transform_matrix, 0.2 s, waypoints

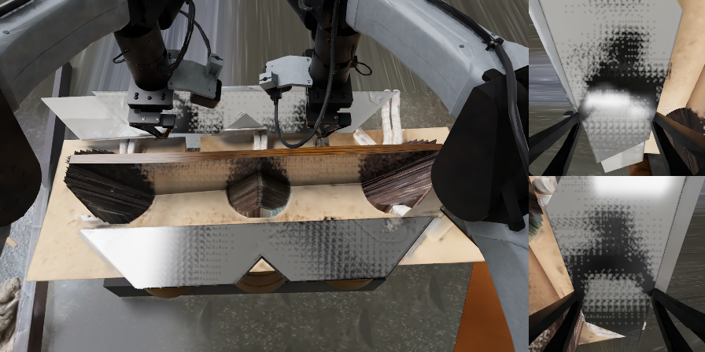R 468 -106 52, 8 -1 -100, 100 -2 8, 91. L 470 157 53, 10 2 -100, -100 3 -9, 92. Camera 58 6 547, 49 -2 -87, -3 -100 1
right matrix: 0.023 0.996 0.082 0.468 1.000 -0.022 -0.011 -0.106 -0.009 0.082 -0.997 0.052; gripper: 0.091
left matrix: -0.027 -0.995 0.095 0.470 -0.999 0.030 0.024 0.157 -0.026 -0.095 -0.995 0.053; gripper: 0.092

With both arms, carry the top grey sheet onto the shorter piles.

right gripper: 0.070
left matrix: -0.027 -0.995 0.095 0.470 -0.999 0.029 0.022 0.157 -0.025 -0.094 -0.995 0.053; gripper: 0.070
